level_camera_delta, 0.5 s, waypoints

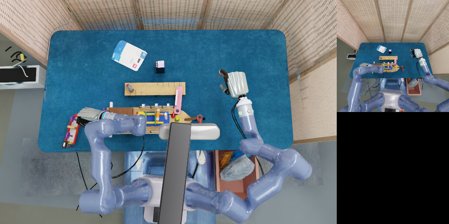R 229 1092 321, -63 74 22, -18 -42 89, 28, tips -33 84 130, -32 134 132, -28 83 92, -42 84 79, -72 98 93. L -382 1262 159, -20 90 -38, -87 1 49, 0, tips 14 91 118, 11 114 118, 15 85 84, 29 85 71, 58 99 87. Camera 1422, 0 99 17, 100 0 0

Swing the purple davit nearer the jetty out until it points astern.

R500500500500500500505t500501499i500500500l500500500 L523462528487553508500t500500500i500500500
